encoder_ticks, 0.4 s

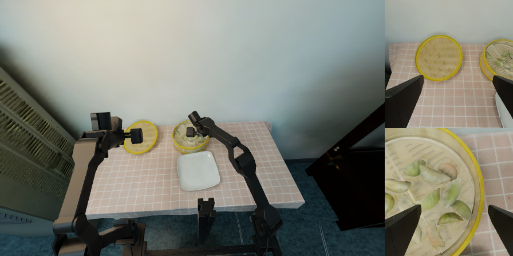R joints 30 139 124 -51 18 32, 518 -65 104, 50 -7 -86, -12 -99 2, 80. L joints 0 73 85 -53 1 0, 349 300 345, 75 -1 -66, 0 -100 2, 85. Camera -94 16 855, 67 -2 -74, -6 -100 -3
2389,3625,3461,1470,2257,2415,80,2052,2874,3014,1441,2057,2043,85

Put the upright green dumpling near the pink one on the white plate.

2381,3673,3489,1484,2258,2454,62,2052,2874,3014,1440,2057,2043,85
